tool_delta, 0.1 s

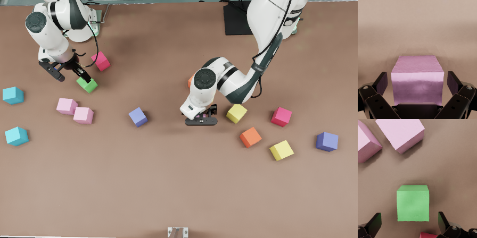R -474 933 540, 1 100 0, -76 1 65, 88. L 58 991 362, -1 100 2, -100 -1 0, 88. Camera 1027, -3 94 33, 100 3 0

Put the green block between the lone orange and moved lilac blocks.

R503502501499500500500 L496482444501502501500
